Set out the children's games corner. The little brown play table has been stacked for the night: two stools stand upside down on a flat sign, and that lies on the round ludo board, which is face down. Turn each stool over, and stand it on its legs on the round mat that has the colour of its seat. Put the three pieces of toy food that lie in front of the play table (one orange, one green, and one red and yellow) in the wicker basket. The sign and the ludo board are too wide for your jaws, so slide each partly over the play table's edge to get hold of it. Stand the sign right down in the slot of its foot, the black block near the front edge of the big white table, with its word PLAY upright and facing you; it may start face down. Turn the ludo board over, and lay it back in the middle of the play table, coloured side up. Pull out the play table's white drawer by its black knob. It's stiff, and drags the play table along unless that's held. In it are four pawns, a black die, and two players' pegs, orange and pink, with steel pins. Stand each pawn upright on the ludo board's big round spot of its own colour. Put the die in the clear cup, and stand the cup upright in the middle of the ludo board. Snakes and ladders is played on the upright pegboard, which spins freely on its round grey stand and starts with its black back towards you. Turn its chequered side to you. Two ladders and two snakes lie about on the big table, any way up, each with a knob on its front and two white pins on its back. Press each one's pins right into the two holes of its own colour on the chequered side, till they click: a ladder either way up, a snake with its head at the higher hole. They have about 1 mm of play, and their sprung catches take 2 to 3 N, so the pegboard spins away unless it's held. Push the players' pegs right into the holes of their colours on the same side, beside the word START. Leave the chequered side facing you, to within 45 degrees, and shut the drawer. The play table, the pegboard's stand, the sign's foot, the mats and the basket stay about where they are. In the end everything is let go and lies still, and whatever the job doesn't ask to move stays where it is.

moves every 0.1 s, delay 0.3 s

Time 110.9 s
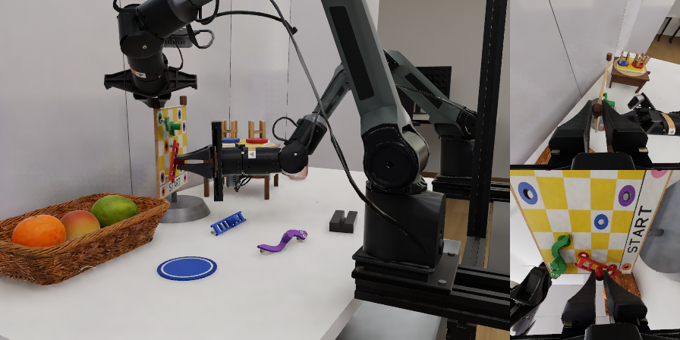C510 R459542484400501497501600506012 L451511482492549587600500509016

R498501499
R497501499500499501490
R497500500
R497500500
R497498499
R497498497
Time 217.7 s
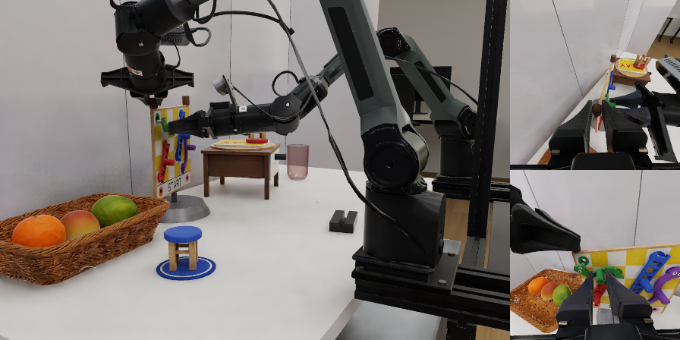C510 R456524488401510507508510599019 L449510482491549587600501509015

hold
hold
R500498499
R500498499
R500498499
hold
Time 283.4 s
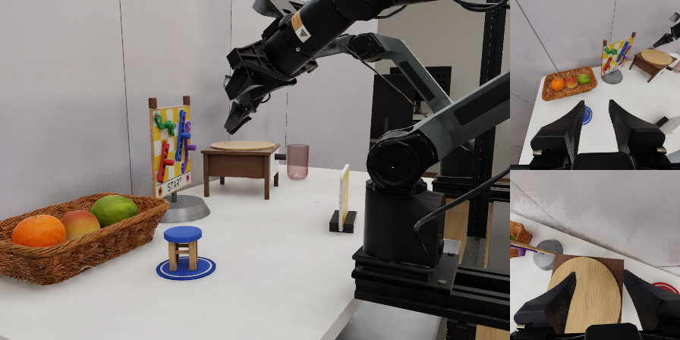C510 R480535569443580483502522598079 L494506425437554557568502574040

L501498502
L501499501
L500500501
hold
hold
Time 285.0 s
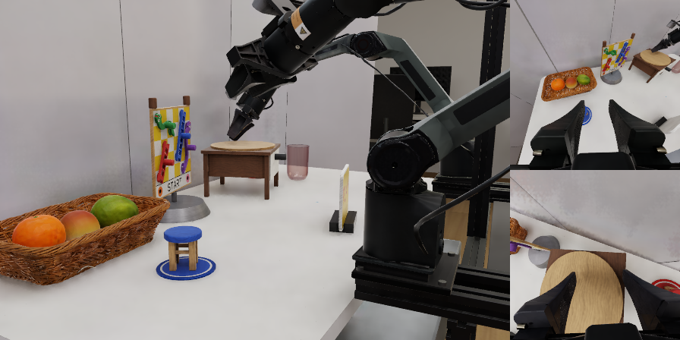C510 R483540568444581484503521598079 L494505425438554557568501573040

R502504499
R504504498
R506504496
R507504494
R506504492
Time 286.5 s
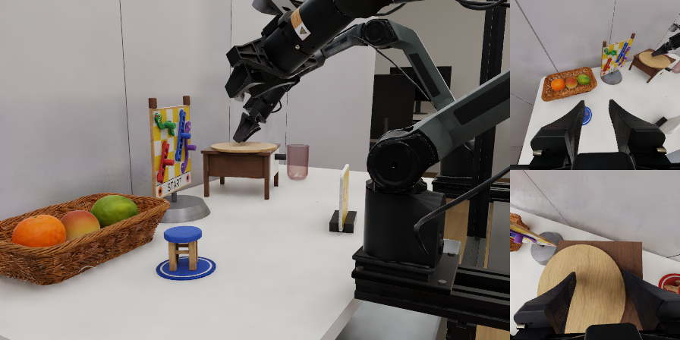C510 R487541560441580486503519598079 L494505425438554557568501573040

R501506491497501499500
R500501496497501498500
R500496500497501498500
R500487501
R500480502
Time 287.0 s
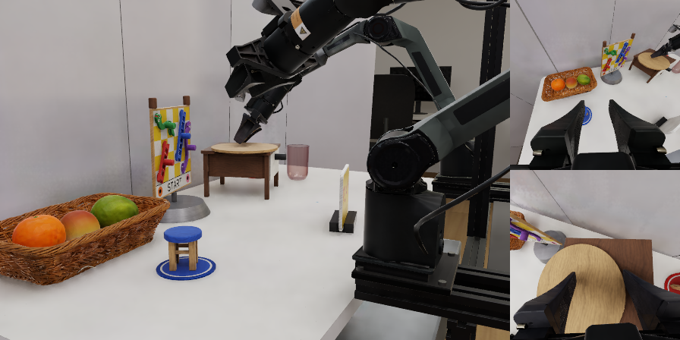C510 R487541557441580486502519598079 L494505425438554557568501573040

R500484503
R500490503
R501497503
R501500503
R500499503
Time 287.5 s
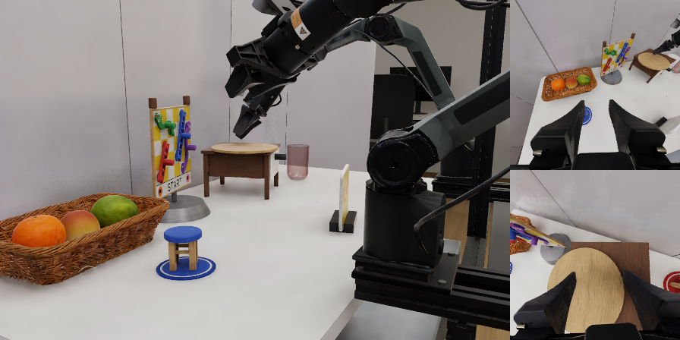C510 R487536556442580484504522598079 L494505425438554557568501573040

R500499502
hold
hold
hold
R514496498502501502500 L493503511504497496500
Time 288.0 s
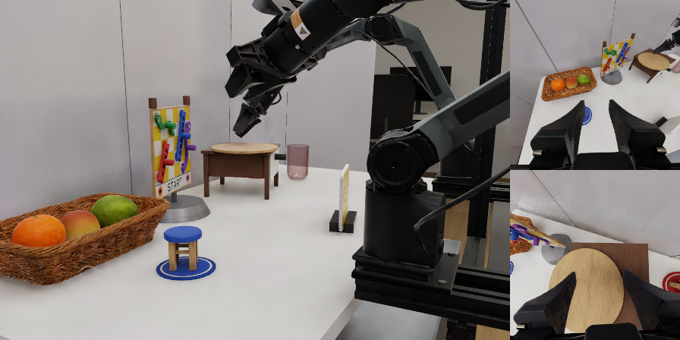C510 R487535556442580484503522598079 L494505425438554557568501573040

R527490495503502504500 L486506522507495492500
R533487493505503506500 L482506527509493490500
R534483493505504508500 L480506531510492491500
R534483493505505508500 L481507535511492491500
R534484493504505508500 L481507536512492492500
R531485494504504507500 L484506534511494493494
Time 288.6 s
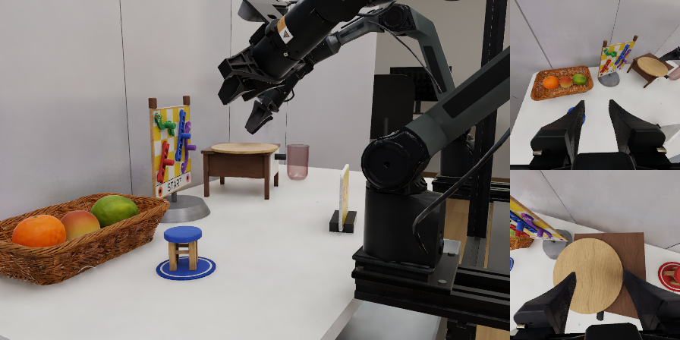C510 R496533554440579488505519598079 L490508432440556558564490576040

R529487495504504506500 L487505533511495494494
R530487495504504506500 L489506535511495494500
R533486494504504506500 L489507539512495493500
R535485494504505507500 L489509541513494492500
R524490496503504505500 L492504529510495495500
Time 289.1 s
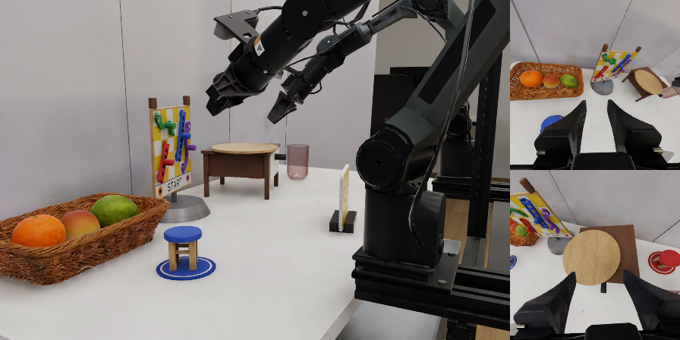C510 R509526551434575495508514599079 L484512445442555560556474579035

R522491497503503505500 L494503526510496495500
R523491497503503504500 L495504527510497495500
R530489495504504505500 L496507534512497494500
R533487494504505506500 L497509539513498493500
R536486494504505506500 L499509542514498493500
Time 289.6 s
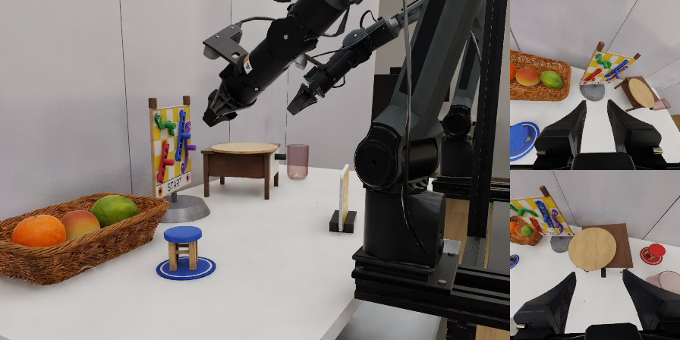C510 R522520548428569501511510599079 L480517460444553564547457577034

R525491497503504504500 L499505529510499495500
R526491497503504504500 L501505529510500495500
R531490496504504504500 L503507533511500494500
R536488495504505505500 L505509539513501493500
R539487493504504505500 L507510539514501492500
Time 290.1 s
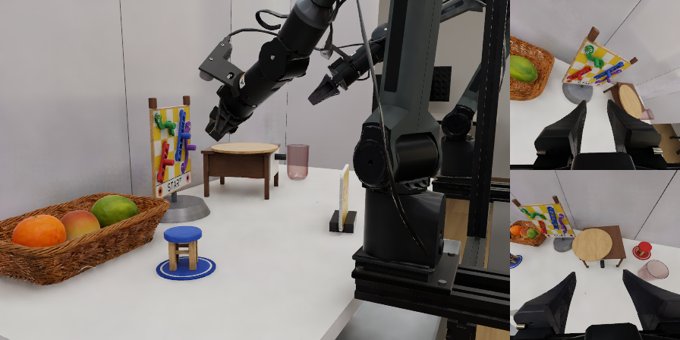C510 R534514545423563508515506599079 L479522474447549569538441571034

R540488491504504505500 L508510538514502491500
R538489491503504504500 L509509536514502491500
R525495494502503502500 L512510537514503490500
R512501497 L514511538515504489500
R504504500 L513508532513504490500
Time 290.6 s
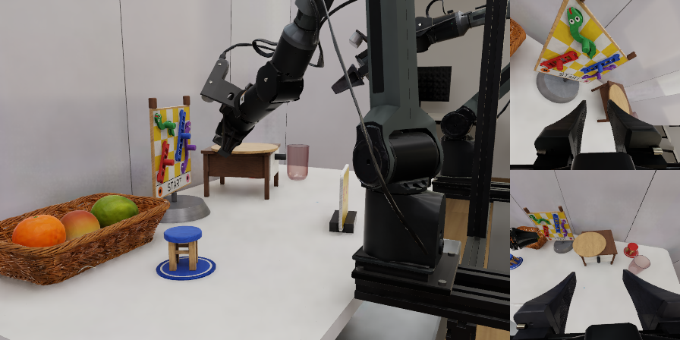C510 R549506542418555516520501598079 L481528489452543577530426560034

R501505500 L515509531513504489500
R501504499 L517510532513505488500
R501504499 L515508526511505490500
R500503499 L516508525510505490500
L516507523510505490500
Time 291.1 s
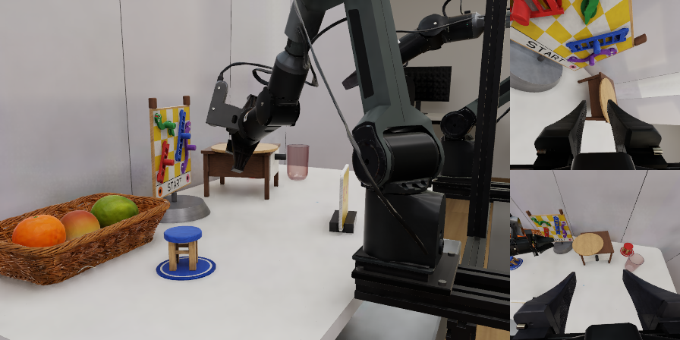C510 R554504542417553519523500597079 L486535503462535585518412544034

L516507522510505490500
L512503515507504493500
L510502512506504495500
L509501511505503496500
L508501510505503496500
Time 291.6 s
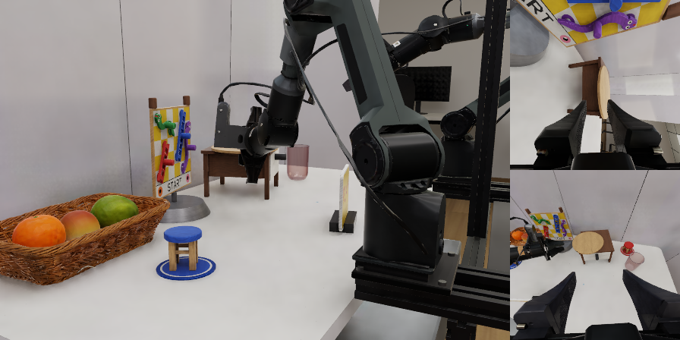C510 R554505541418553519523500597079 L493541513472529591505405532034

L508501509504503496500
L507500508504503496500
L507499507504503497500
L506499507503502497500
L506500507503502498500
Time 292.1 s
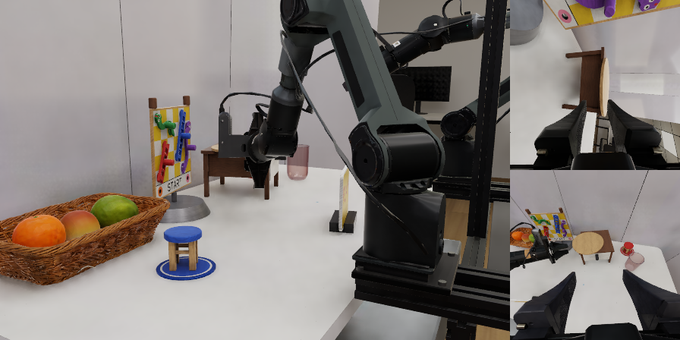C510 R554505541417553519523500597079 L496543517477526594498403526034

L505499505503502499500
L503497502
L502496501
L501496501
L500496500
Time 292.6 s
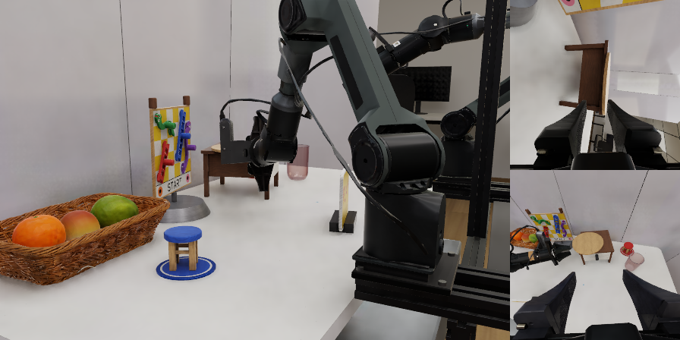C510 R554505541417553519523500597079 L498545519480523595494403523034

L501496500
L500496500
L500497500
L500497500
L500497500
L500498500
L500498500
L500498500
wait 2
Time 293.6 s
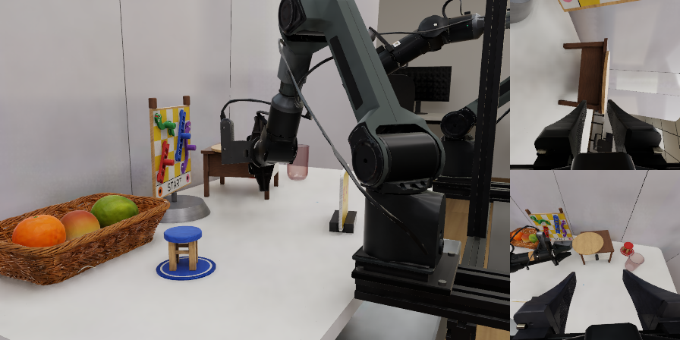C510 R554505541417553519523500597079 L498545520481523595495403522034

hold
hold
hold
hold
L497499508504500501500
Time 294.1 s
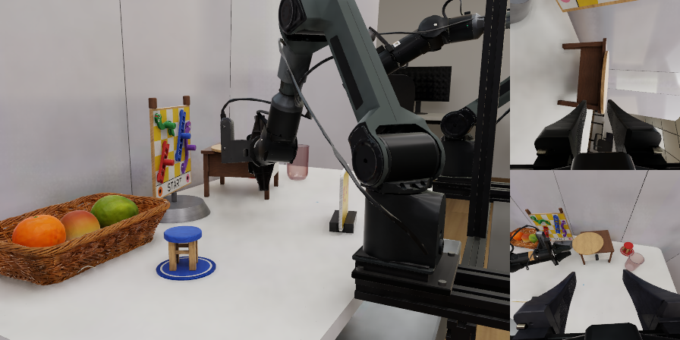C510 R554505541417553519523500597079 L498544520481522596495403522034

L494497515509500502500
L492497520511500503500
L492501520510500502500
L492503517507499501500
L492503514506499501500
L494504508503499500500
L497505504
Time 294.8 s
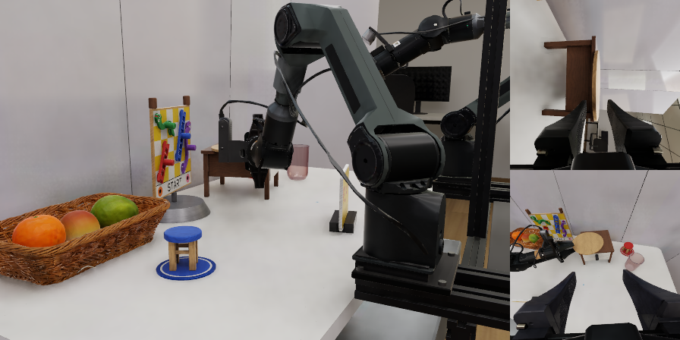C510 R554505541417553519523500597079 L496542526481510598499400510034

L497501501500499499482
L498496500500499499482
L498497500500499499475
L498498500499499499483
L498499500499499499495
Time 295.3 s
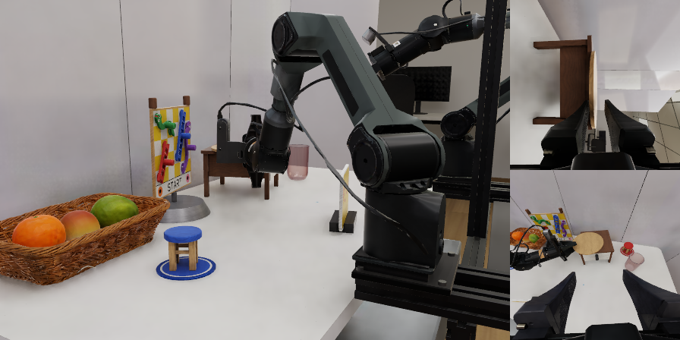C510 R554505541417553519523500597079 L495541529481505598500400506021

L498499500500499499495
L498500500500499499495
L498492500497499498495
L498485500495499498495
L499481500493499498495
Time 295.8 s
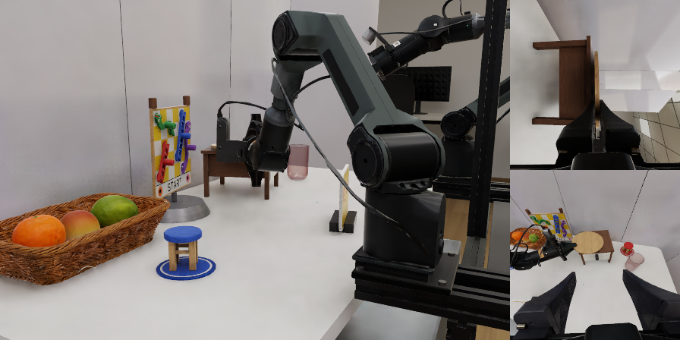C510 R554505541417553519523500597079 L495540529481506598500400506006

L500478500493500498495
L501486500496500498495
L502493500
L502498500
L502499501
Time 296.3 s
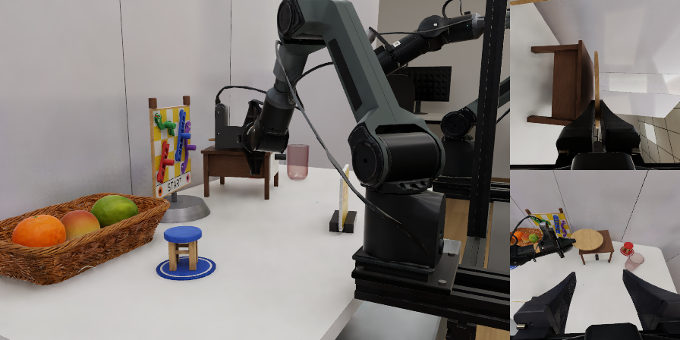C510 R554505541417553519523500597079 L494534529479514597498401514006

L502498501
L502498501
L502498500
L501498500
hold
hold
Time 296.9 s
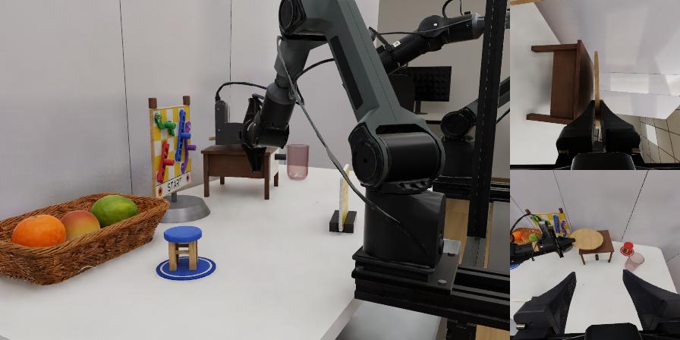C510 R554505541417553519523500597079 L494534529480515597497401515006

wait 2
L500495500498502508495
L499490500497504516495
L498488500496505522495
L495487500496505525495
L493486500496504526495
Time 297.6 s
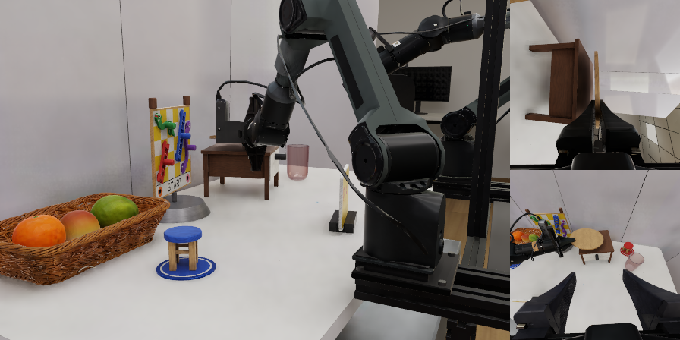C510 R554505541417553519523500597079 L494533529480515597498401515006

L490485500497504526495
L490484500497504526495
L491485500497504526495
L491486500497504526495
L491486500497504526495
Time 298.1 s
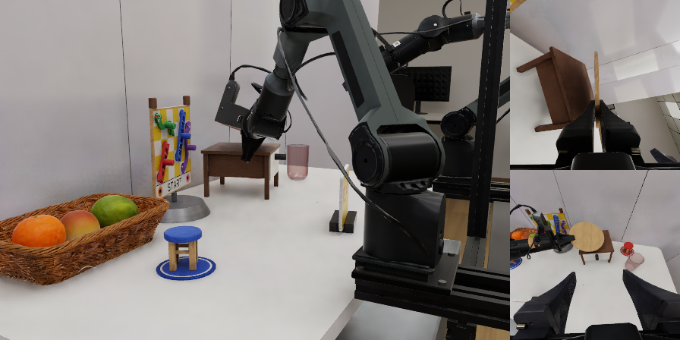C510 R554505541417553519523500597079 L496528529486514598533407518006

L491486500498504526495
L491487500498504526495
L491488500498503526495
L491489500498503526495
L490489500498503526495
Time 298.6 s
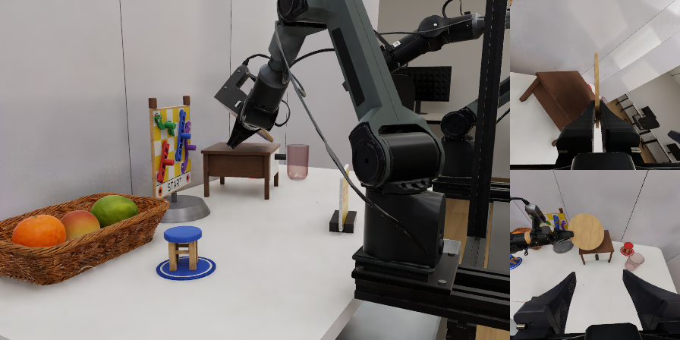C510 R554505541417553519523500597079 L495523529490513599564425516006

L490490500499504526495
L490491500499504526495
L490491500499503525495
L491492501500503525495
L491493501500503526495
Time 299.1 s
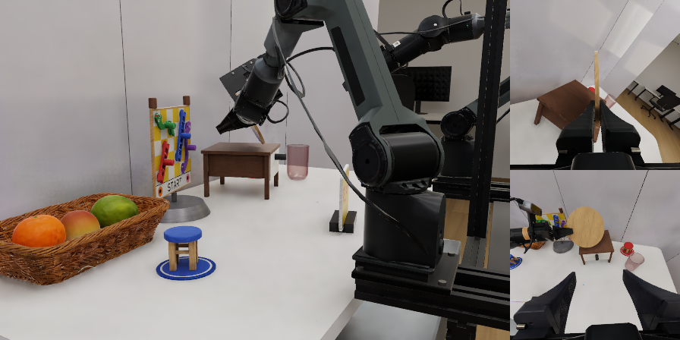C510 R554505541417553519523500597079 L494520530494513599587452512006

L490494500500503526495
L490496500500504525495
L490497500501504525495
L491499501501504525495
L492502501501504525495
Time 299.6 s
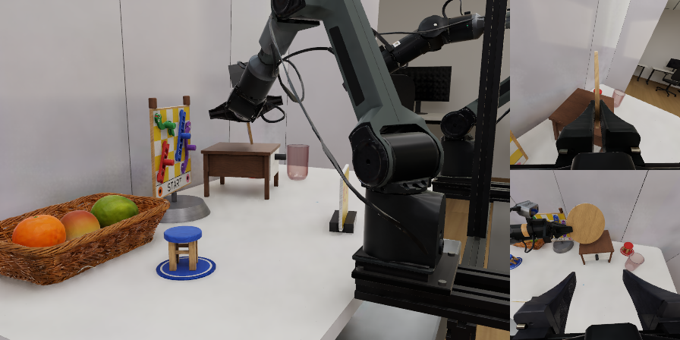C510 R554505541417553519523500597079 L493518530497512599599485505006

L492506501501503525495
L491507501501503524495
L491508501501503524495
L490508501501503524495
L490509501501504524495
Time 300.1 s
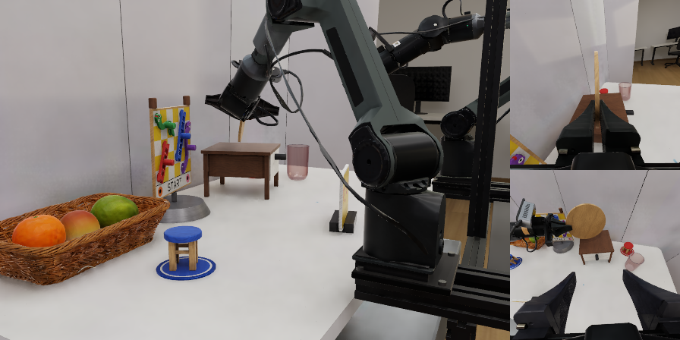C510 R554505541417553519523500597079 L492517530501511599598520497006

L490510501502504524495
L491511501502503524495
L491513501502503524495
L491513501502503524495
L490513500502503524495
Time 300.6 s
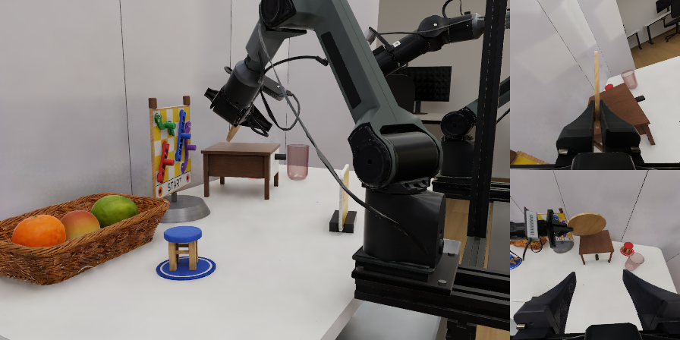C510 R554505541417553519523500597079 L491519530506510599585552490006

L490514500503503524495
L490515500503503524495
L490516501503503524495
L491516501503503524495
L491516500503503524495
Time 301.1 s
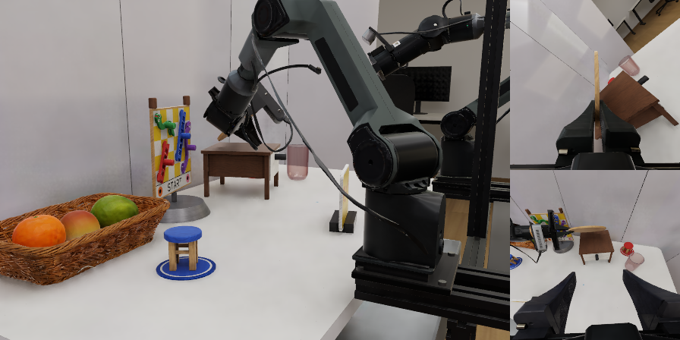C510 R554505541417553519523500597079 L490523531509510599564576487006

L491517500504503524495
L490517500504502524495
L490518500504502523495
L490519500504502522495
L491520500505502518495
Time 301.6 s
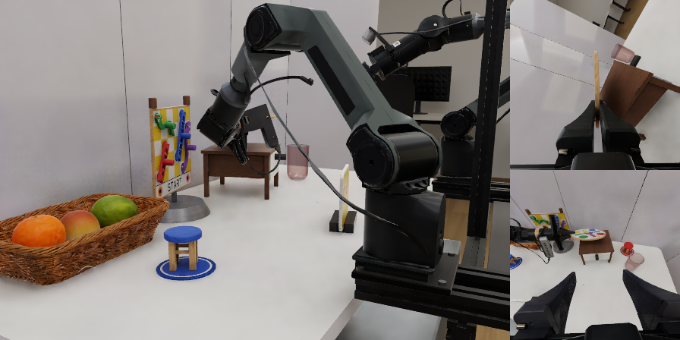C510 R554505541417553519523500597079 L489529531514509599530595487006

L491521500506501515495
L492521500507500510495
L492521500508499505495
L491518500507498501495
L490515499506498499495
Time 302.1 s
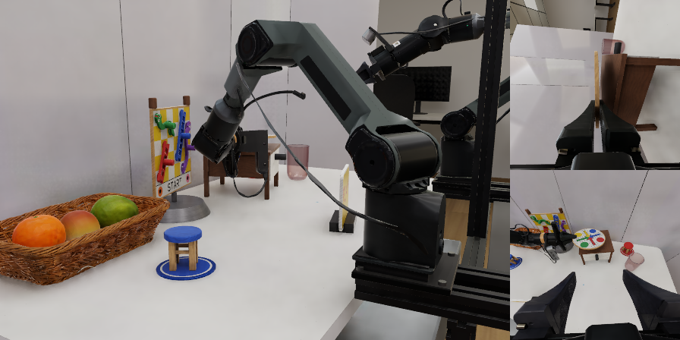C510 R554505541417553519523500597079 L488536531517507598501600493006

L489509499504498499495
L489504499503497498495
L489503499502497498527
L490503499502497498527
L491503499501497498519
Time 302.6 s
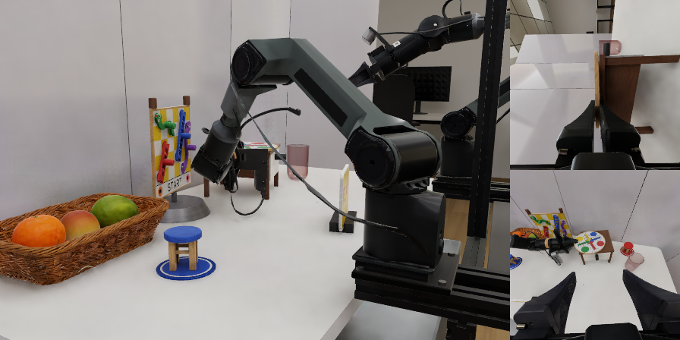C510 R554505541417553519523500597079 L489542531519501598497600499006

L490506499500497498500
L492508499499497498500
L495507499
L498504500
L498504494496500501500
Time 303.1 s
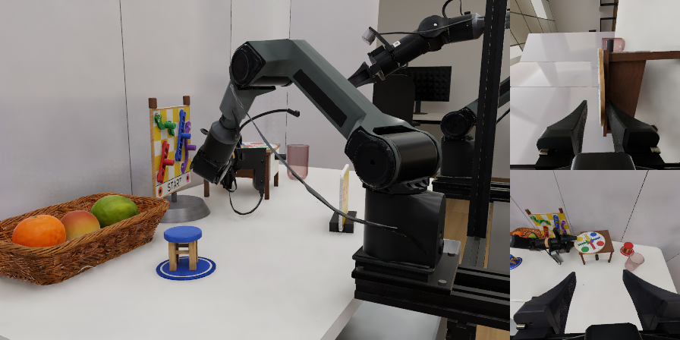C510 R554505541417553519523500597079 L488541531518498598498600502031

L498504489493500501500
L498505486491500501500
L500501489493500501500
L501498491494501501500
L502499492494501501500
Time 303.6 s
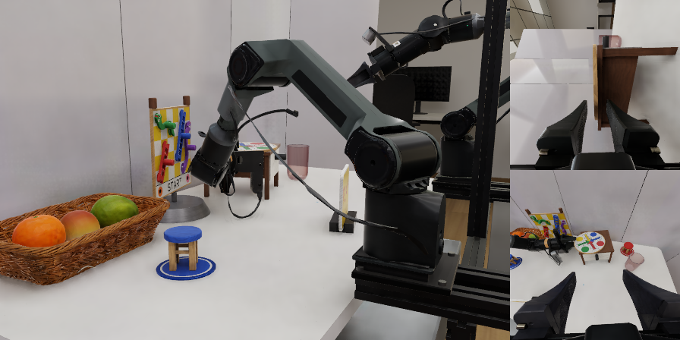C510 R554505541417553519523500597079 L485543529515502599499600498032

L502499491494501501500
L502500490493501501500
L501500490493501501500
L501499492495501501500
L502499495497501501500
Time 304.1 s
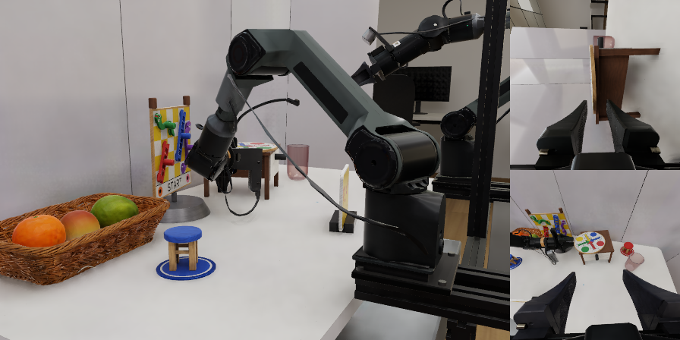C510 R554505541417553519523500597079 L485544526515509598498600491032

L503499497
L503499498
L503499498
L503498498
L502498499
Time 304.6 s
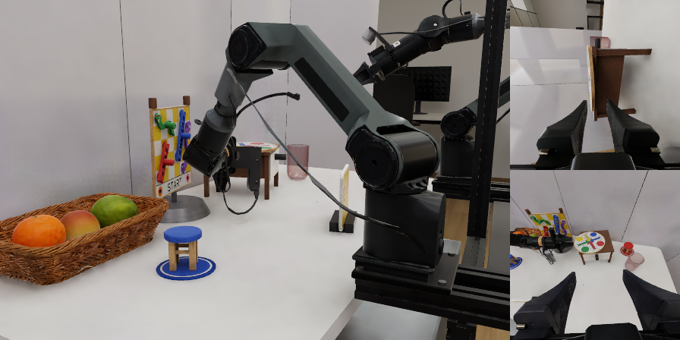C510 R554505541417553519523500597079 L484544524515513598497599487032

hold
hold
hold
hold
L511501499499500499468
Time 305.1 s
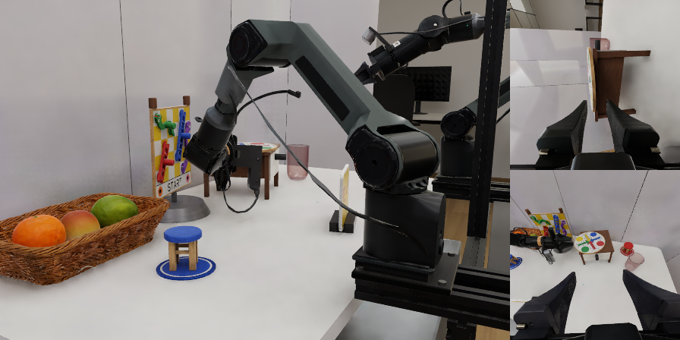C510 R554505541417553519523500597079 L485543523516514598496599487032

L520502499500500500468
L526502499500499500483
L531501501
L523498503
L512497503
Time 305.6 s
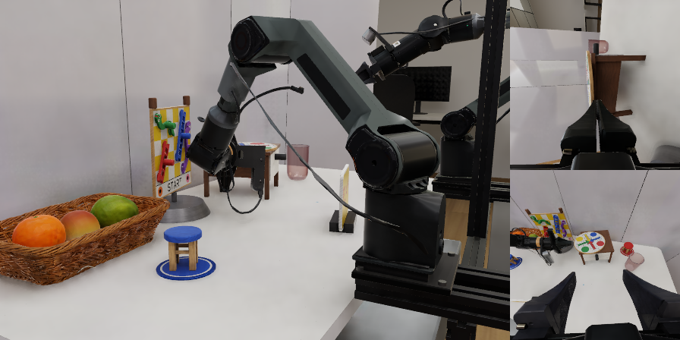C510 R554505541417553519523500597079 L488544522516516597497599485000

L503495509
L501495514
L501495519
L501498521
L501502520
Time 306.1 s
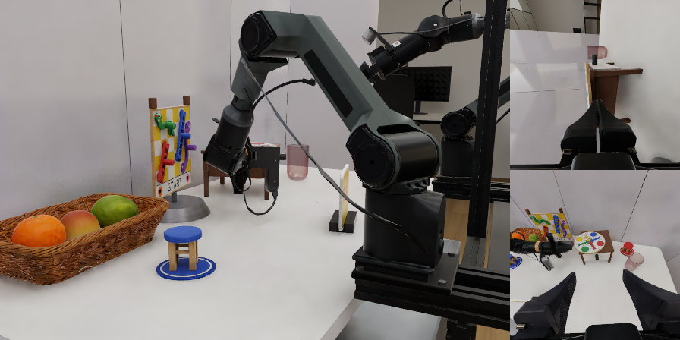C510 R554505541417553519523500597079 L494545522515516597497599484000

L501504519
L501504517
L502504516
L502505511
L503506508
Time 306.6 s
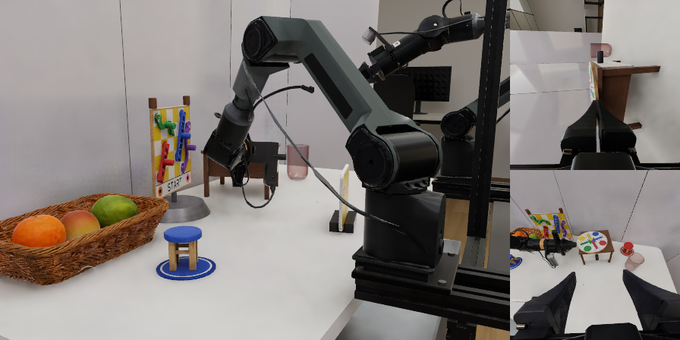C510 R554505541417553519523500597079 L493542529515515598495599486000

L503506499
L504506493
L504506490
L503502493
L501496495
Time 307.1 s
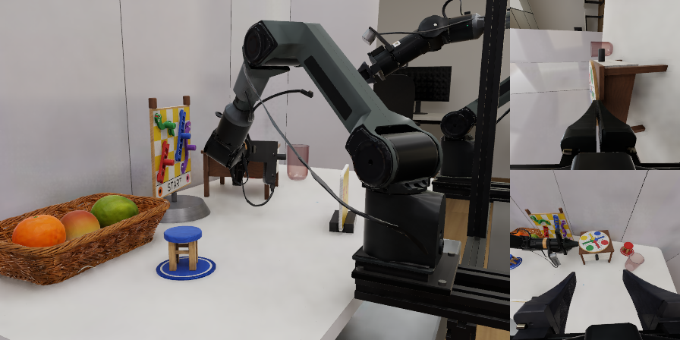C510 R554505541417553519523500597079 L493543531515515598496599485000

L500494494503500500500
L499494492503500500500
L499495492
L499495492
L499495495
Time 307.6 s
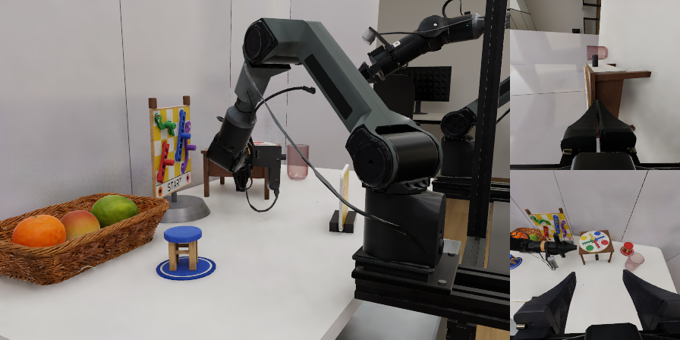C510 R554505541417553519523500597079 L495545528516517597497599483000

L499495498
L499495500
L499495501
L499496501
L499497500
